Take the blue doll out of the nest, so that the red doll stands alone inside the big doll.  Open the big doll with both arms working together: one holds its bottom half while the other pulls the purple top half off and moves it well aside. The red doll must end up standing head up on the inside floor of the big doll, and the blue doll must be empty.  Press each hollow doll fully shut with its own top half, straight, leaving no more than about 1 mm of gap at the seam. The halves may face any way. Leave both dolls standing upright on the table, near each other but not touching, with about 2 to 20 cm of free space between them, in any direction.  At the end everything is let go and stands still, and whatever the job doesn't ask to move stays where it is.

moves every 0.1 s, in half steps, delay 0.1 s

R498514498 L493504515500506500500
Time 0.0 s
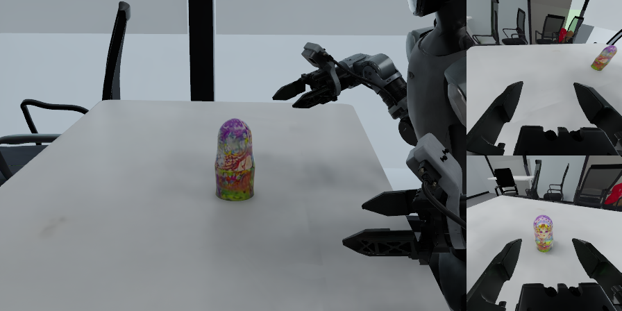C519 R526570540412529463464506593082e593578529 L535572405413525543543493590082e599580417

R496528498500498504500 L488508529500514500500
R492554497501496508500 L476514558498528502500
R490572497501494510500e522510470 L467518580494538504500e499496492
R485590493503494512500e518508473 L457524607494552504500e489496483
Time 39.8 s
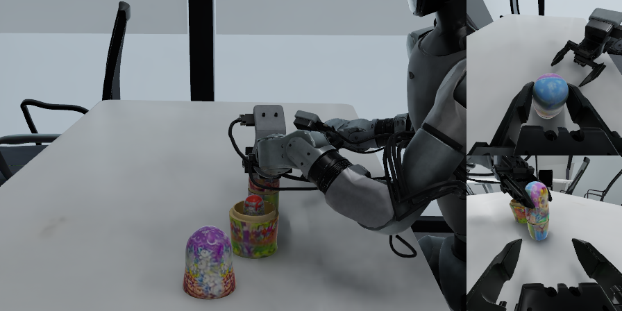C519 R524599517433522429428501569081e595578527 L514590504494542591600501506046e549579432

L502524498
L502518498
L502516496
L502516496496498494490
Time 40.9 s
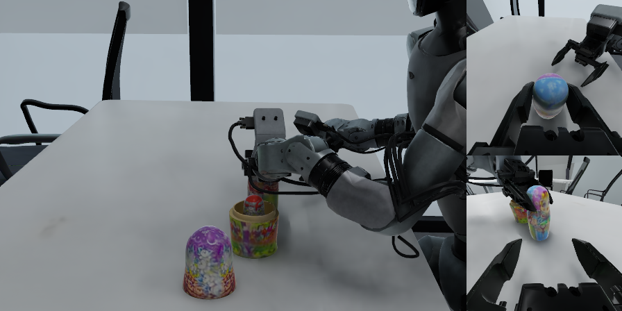C519 R524599517433522429428501569081e595578527 L514592504494541591600502506048e550579432

L500498500498500496530
L498488502502500502510
L499476492
L500464478
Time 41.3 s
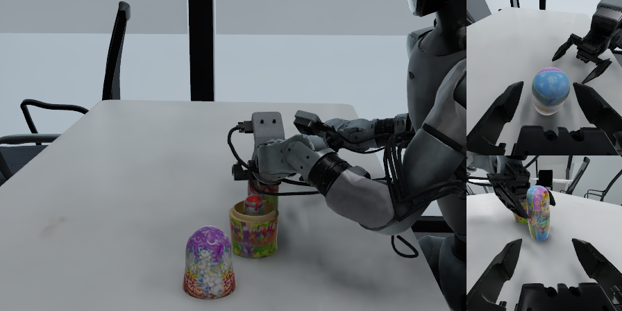C519 R524599517433522429428501569081e595578527 L514593504494544589600499507080e550579431

L501446458
L504436442
L496442418508492501500
L489454402510482501500
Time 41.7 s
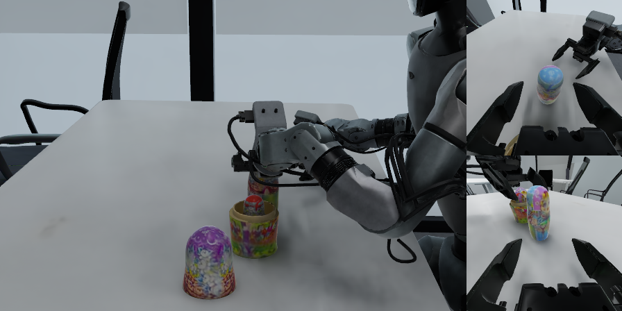C519 R524599517433522429428501569081e595578527 L514587495492545589600500509080e550578426

L478466381512470503500
L471470368513466507500
L466472358513462509500
L462468358513462511500
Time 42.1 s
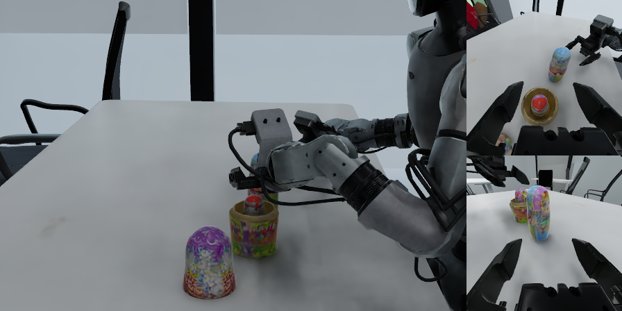C519 R524599517433522429428501569081e595578527 L511585473476542588596497527080e559578414

L463482362513462513500
L463496366513460513500
L466514382513460513500
L469522396511462513500
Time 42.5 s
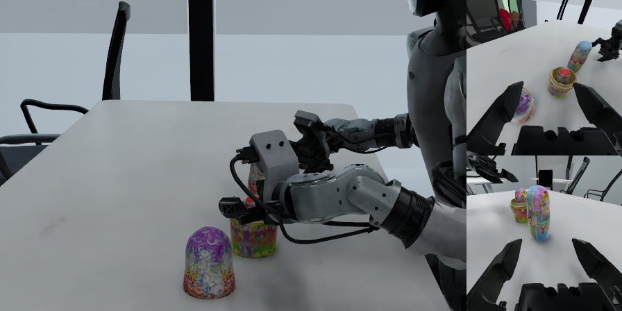C519 R524599517433522429428501569081e595578527 L505585449455535582587497549080e570579408

L476526415507468514500
L481524429505472512500
L486516449503480508500
L491510461502486506500
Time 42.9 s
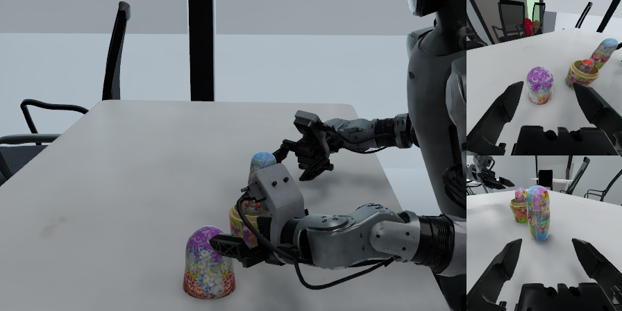C519 R524599517433522429428501569081e595578527 L502591436438528574576498565080e576581409

L494504476500492504500
L497500488
L500496494
L500494494
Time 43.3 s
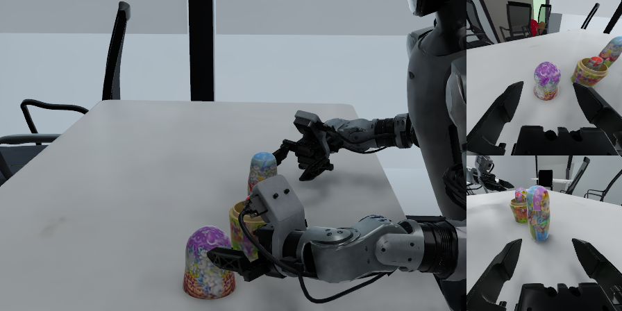C519 R524599517433522429428501569081e595578527 L501592432435527571573498568080e577581410

L500494494
L500496496
L502496496
L500496498
hold
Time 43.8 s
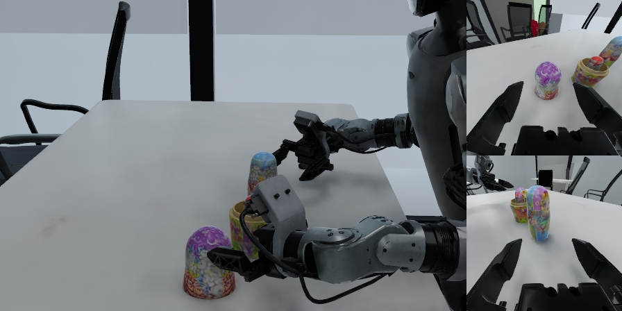C519 R524599517433522429428501569081e595578527 L501592432434527570573499568080e577581410

hold
hold
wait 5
L495508508
L487516515
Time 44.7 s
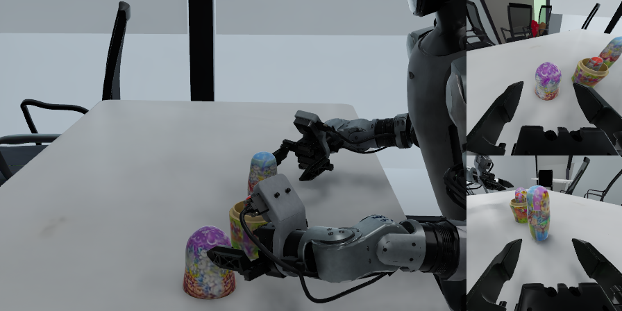C519 R524599517433522429428501569081e595578527 L500592432434526571573499568080e576581410

L476532528
L470546534
L470546536
L472544534
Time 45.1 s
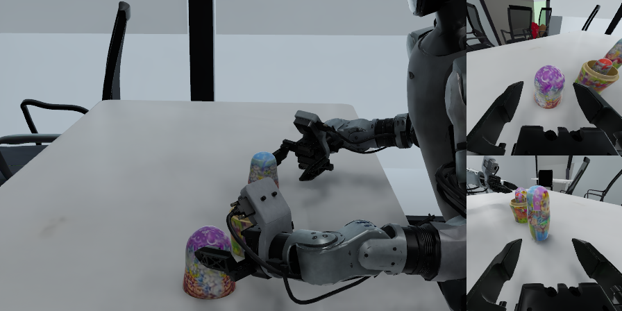C519 R524599517433522429428501569081e595578527 L496595437434524571573500568080e573582413

L476538534
L476536534
L482528527
L487524521
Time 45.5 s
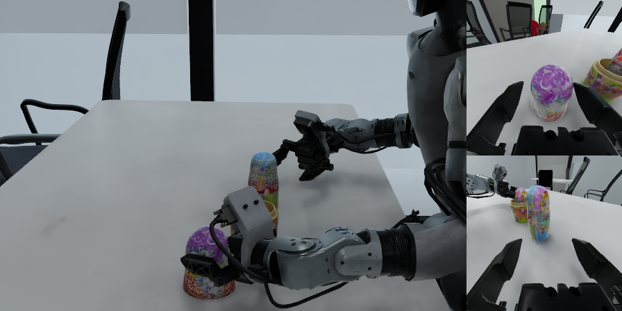C519 R524599517433522429428501569081e595578527 L491600442434525570573500569080e568583416

L495516512
L499512510
L503508508
L502506506
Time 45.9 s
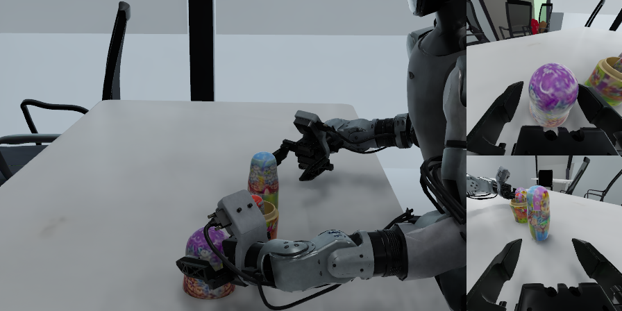C519 R524599517433522429428501569081e595578527 L489602443434526570573500569080e566583417

L502506506
L502506506
L500504506
L500502504
hold
